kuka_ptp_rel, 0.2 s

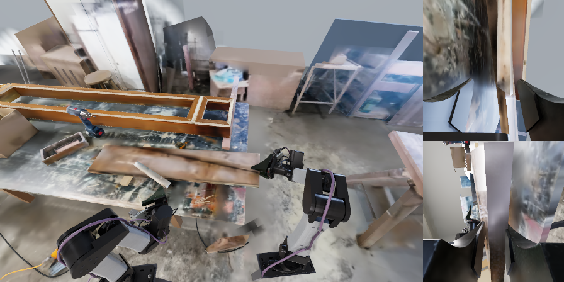R joints -19 105 51 7 -66 40, 381 -266 118, 56 77 -30, -10 -30 -95, 25. L joints -45 95 12 55 -64 -107, 306 202 83, 90 37 -21, 25 -7 97, 64. Camera -70 -33 852, 67 -3 -74, -8 -100 -3

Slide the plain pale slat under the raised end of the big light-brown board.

R: GRIP(0.0)
L: PTP_REL {A1 -0.02, A2 -0.17, A3 -0.15, A4 0.10, A5 -0.01, A6 -0.01}
